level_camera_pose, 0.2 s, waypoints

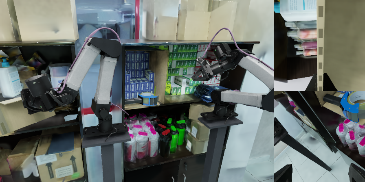R 312 228 882, -85 49 19, 40 36 84, 60. L -472 266 671, -83 12 55, 9 99 -8, 3. Camera 460, 0 33 95, 100 -1 0
R578557471415549519540536584060 L382566418417512555509599492003

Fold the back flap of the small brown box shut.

L383569419421512560509599493000
